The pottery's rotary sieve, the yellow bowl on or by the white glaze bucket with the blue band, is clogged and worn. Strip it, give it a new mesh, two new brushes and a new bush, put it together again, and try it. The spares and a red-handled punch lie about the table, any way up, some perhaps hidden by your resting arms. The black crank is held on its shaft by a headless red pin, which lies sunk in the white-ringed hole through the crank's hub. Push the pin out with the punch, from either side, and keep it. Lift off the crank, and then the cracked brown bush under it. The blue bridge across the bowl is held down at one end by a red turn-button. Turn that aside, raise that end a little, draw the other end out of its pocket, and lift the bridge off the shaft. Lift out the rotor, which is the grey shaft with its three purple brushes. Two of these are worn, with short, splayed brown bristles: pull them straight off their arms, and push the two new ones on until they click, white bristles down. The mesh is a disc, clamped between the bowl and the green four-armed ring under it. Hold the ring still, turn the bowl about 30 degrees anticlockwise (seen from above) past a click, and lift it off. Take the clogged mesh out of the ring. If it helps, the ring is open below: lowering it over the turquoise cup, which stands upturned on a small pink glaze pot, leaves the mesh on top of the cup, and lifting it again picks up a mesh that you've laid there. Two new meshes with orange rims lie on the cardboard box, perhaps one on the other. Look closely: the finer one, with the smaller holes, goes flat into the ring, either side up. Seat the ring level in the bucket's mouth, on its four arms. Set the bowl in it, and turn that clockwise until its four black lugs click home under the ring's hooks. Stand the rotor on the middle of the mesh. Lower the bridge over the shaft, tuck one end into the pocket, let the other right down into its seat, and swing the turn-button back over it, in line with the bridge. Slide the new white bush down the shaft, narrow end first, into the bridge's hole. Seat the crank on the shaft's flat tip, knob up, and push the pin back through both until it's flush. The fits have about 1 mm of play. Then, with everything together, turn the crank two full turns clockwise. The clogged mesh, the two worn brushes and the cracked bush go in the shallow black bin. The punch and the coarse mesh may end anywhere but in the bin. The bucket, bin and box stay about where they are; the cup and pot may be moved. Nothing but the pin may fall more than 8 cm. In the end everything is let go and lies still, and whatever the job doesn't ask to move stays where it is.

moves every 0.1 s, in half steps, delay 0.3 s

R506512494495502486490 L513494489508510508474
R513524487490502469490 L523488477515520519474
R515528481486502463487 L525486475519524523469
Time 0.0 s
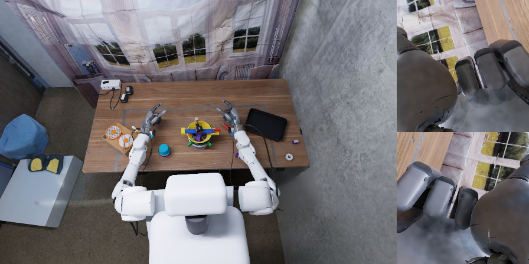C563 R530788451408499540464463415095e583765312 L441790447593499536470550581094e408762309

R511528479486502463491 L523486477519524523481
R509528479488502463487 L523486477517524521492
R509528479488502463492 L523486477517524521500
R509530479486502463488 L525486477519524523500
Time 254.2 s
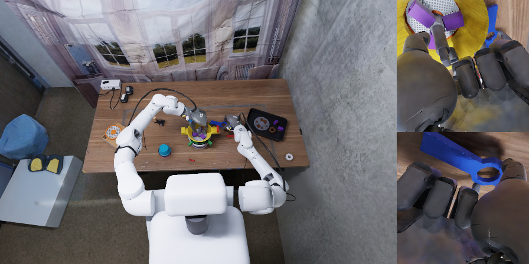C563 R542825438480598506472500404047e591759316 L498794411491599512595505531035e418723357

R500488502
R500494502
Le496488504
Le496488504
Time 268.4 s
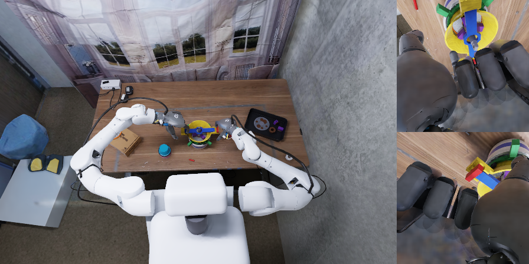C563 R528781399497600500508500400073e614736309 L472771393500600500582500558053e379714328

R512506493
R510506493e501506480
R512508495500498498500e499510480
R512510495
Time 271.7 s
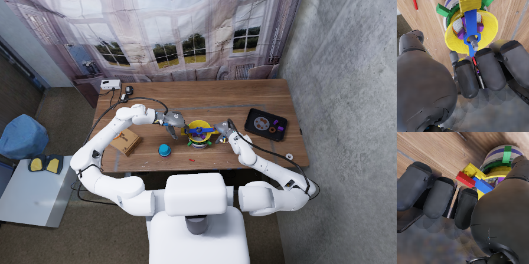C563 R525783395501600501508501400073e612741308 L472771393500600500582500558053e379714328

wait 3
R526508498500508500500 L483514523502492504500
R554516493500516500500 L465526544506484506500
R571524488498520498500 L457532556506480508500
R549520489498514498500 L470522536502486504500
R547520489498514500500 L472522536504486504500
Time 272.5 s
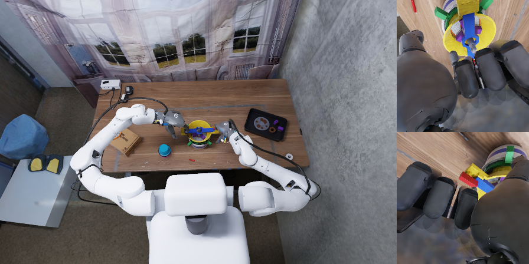C563 R528783395500600502504502400073e613739307 L470773395498600502580500560053e379715328

R557520489498518500500 L465526546506484506500
R571524488498520500500 L457532554506480506500
R549518491500514500500 L472520538502486504500
R553522489498516498495e500502458 L474522537502486504500
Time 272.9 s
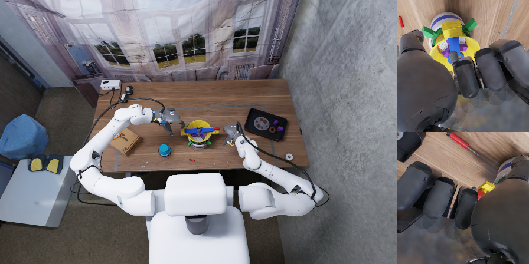C563 R539786394501600501493501400073e616736300 L463778404494600505573501568053e379715327

R563522490498518498495e499504454 L467528546504484506500
R573528488498522500500 L459534552506480508500
R553520491498516500500 L474524535504488504500
R553520489498514500500 L478526531502488504500
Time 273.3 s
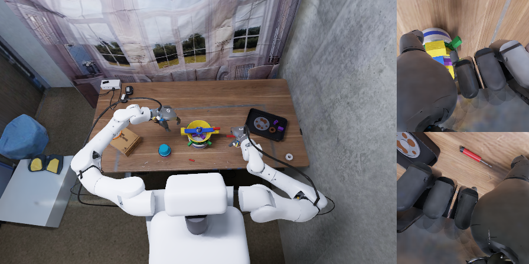C563 R549789392501600501482501402072e617735293 L456783413489599506565502576053e379716327

R561520492500518500500 L469536542504484506500
R573528488498522500500 L463542550504482506500
R551520491498514500500 L476530531502488502500
R553518491500514498496 L478534529502488504500
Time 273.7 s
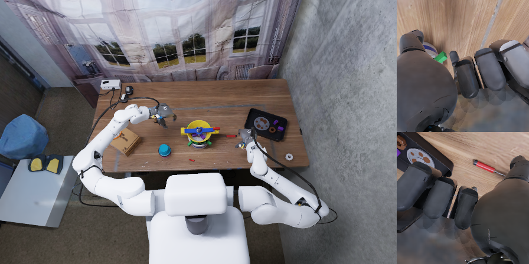C563 R560792391500600501471501404071e617735285 L450788421484598509557502582053e380718328

R563520492500518498500 L474546537504486506500
R573528488498522500500 L470556540504484506500
R553520491498516500500 L480540525502490502500
R553518491498516500500 L483542523500492502500
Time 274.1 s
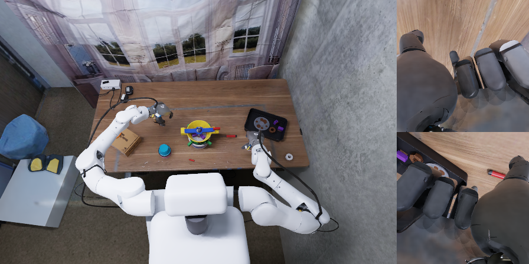C563 R571796390501600501460501408067e616736279 L444794429479597510548502588053e382720329

R561520492500518500500 L478552531502488504500
R573524490500522500500 L474564535502486506500e525534512
R551520489498516500500 L485548519502492502500
R553518491498514500500 L487544521502490500500
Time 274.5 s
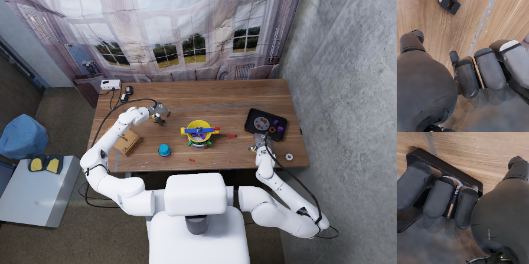C563 R582799389501600501450501414066e614737274 L439803436476597510541501591053e385724331

R561520492500518500500 L478550533504488504500
R575524488500522498500 L474562535502486506500
R551518491498514500500 L487548519500492502500
R553518491498514500495 L496522506
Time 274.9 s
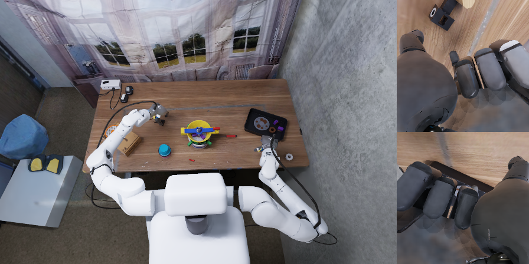C563 R592803387500600501440501420066e612738270 L434812441472596510534500594053e389729333

R565520492500518500495 L500506500
R577524489500524500500
R551514493500516500500
R548512497500514500500
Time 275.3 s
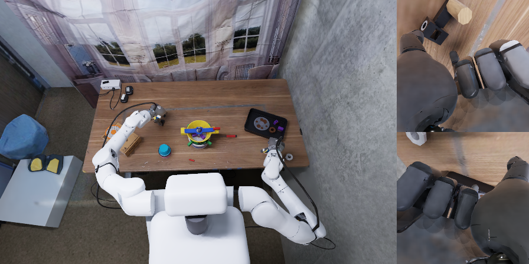C563 R603806386500600500432501427062e611740268 L432819445470595510530500596053e393731336

R560518496500518500500
R577522493500522498500
R548514495500514498500
R548512495500514500500
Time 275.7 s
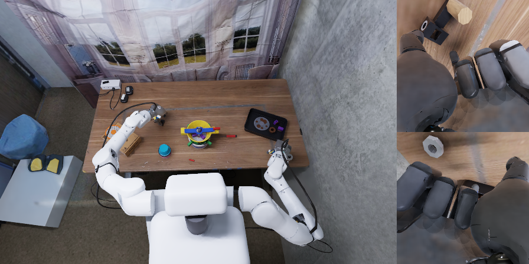C563 R614810384500600500423500436061e609742267 L432819445471595510530500596053e393731336

R560518494500518500500
R573520492500522500500
R548512495500514500500
R540508496500512500500
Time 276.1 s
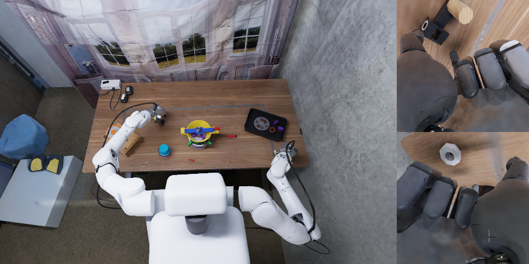C563 R625813383501600500417500445061e607744267 L432819445471595510530500595053e393731336

R538510496500512500500
R538510496502512500500
R532508498502510500500
R526508498500508500500
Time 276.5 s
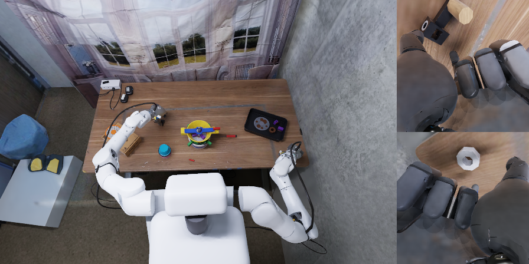C563 R634816382500600499411500453061e606746269 L432820445471595510530500595053e393731336

R522506497
R518506497500504500500
R518504497500506500500
R518504499
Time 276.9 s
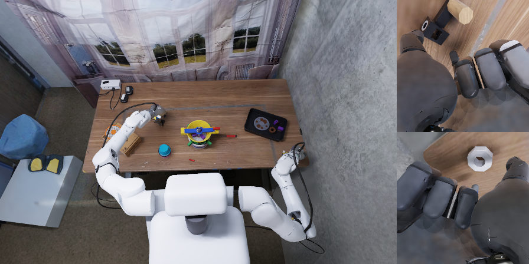C563 R639817381500600500409500459061e605747270 L432820445470595510530500595053e393731336

R516506499500504500500
R512504499
R506502498
hold
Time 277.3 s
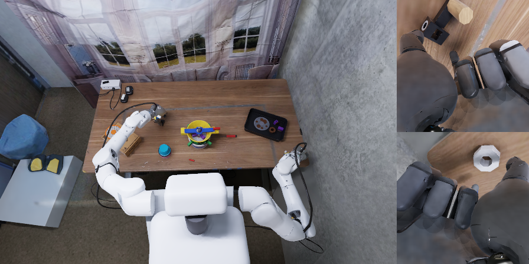C563 R642818381500600500408500461061e605748271 L432820445471595510530500595053e393731336

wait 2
R506520496500504500500 L496520502
R510542493500508500500 L490540503
R504550492498506502500 L490546499
R500542498 L494542498
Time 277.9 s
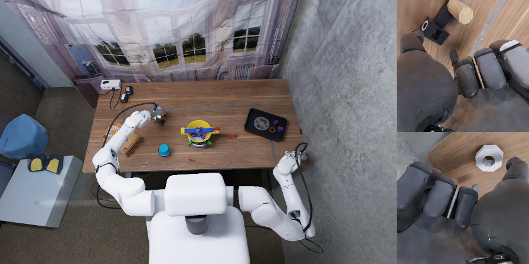C563 R644819381501600500407501462061e605748271 L432820445471595510530499595053e393732336

R498522502500500500460 L498522500498500500460
R498510500500500500460 L500510498498500500460
R498502500500500500465 L502500500500500500471
R498502500500500500465 L502500500500500500471
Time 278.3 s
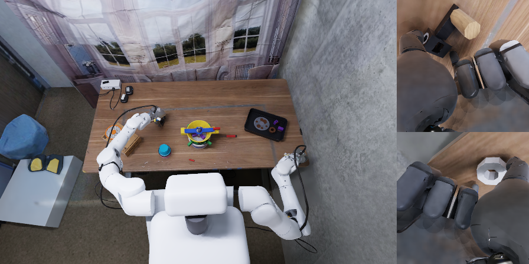C563 R645826380500600500406500465050e602751272 L430827445470595510530500596043e396734337

R498502500500500500465 L502500500500500500471
hold
hold
hold
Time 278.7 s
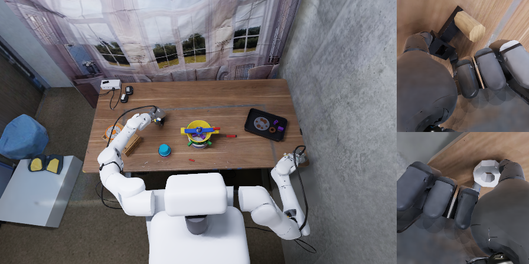C563 R645827380500600500406500465039e602752272 L430828445470595509529500596032e397734338

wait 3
R500492500 L500488500
R500482500 L500478500
R500462500 L498460502
R504446502 L496448506
R506460504 L495460510
R506480502 L495478510
R504494498 L496492504
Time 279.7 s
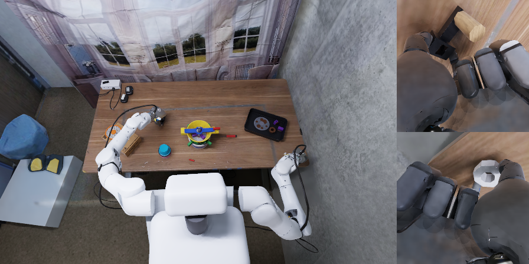C563 R644823379499600499406499466039e603751272 L431824444470595508530501595032e395733337

R504494500 L498494504
R504494502 L498494504
R504494502 L498496504
R504494502 L498496502
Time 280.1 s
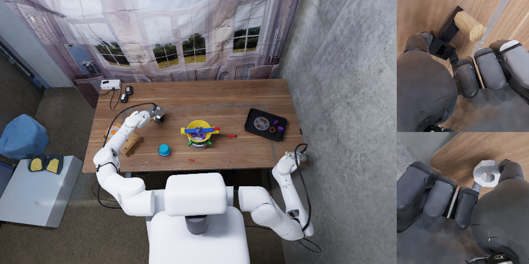C563 R644820379500600500406500466039e604749272 L430821445470595509530500595032e393732336

R502496500
hold
hold
hold
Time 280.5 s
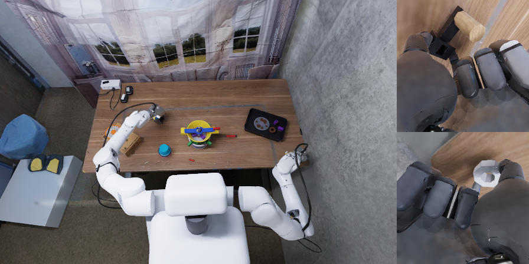C563 R644820380500600500406500465039e605749271 L430821445470595509530500596032e393731336

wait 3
R465470508500486500490
R431440516500472500490
R414424523502464500490
R415426519500464500490
R415426515500464500490
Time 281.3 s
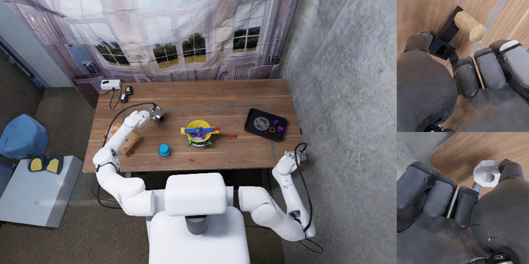C563 R640816380500600500408500460039e606747270 L430820445470595509530500596032e393731336

R413424517500464500490
R413426517500466500490
R413424519500464500490
R411432521500462500490
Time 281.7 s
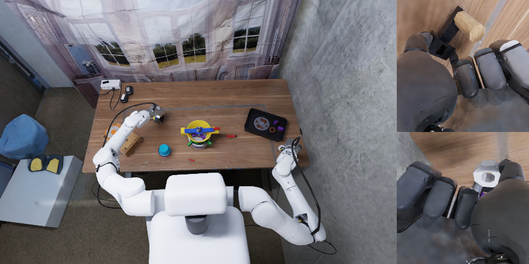C563 R623801385500600500421500439039e611739267 L430820445470595509530500596032e393731336

R409436523502462498490
R417454519502466500490
R425470516500470500490
R437480514500476500490
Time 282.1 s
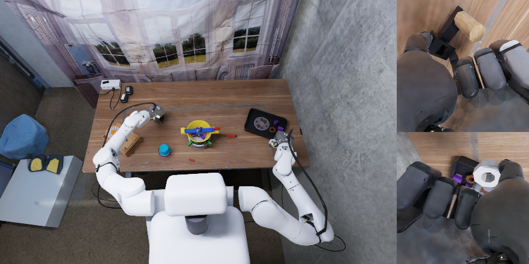C563 R605787388500600500439500421039e615732267 L430820445470595509530500596032e393731336

R433482518502474500490
R429488518500472500490
R435492516500474500490
R435492516500474500490
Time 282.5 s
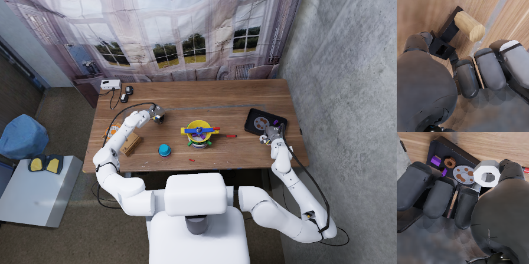C563 R591782391500600500456500410039e617730270 L430820445470595509530500596032e393731336

R431494518500472502490
R437494516502474502490
R441494519502476500490
R435494518500474500490
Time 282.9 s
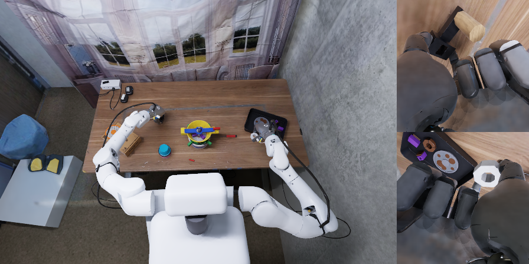C563 R577780394500600499474499404039e618728276 L430820445470595509530500596032e393731336

R437494516500474500490
R439492518500474500490
R435494520500472500490
R439492518502474500490
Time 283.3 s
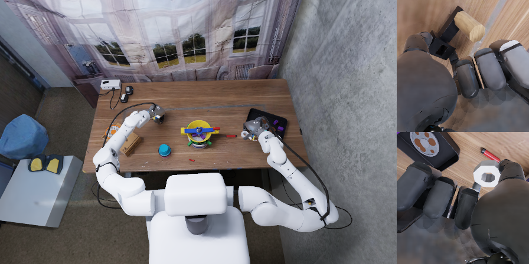C563 R564779397500600500492500400039e620726283 L430820445470595509530500596032e393731336

R439494518502476500490
R435494518500474500490e496500560
R441492519500474500490e493512554
R437490522502474500490
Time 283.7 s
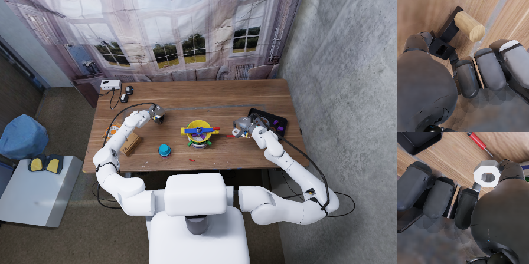C563 R551778400499600500510500401039e621722293 L430820445470595509530500596032e393731336

R433490522502474500490
R439490520502476500490e479536557
R437490520500474500490e469562556
R427488522500472502490
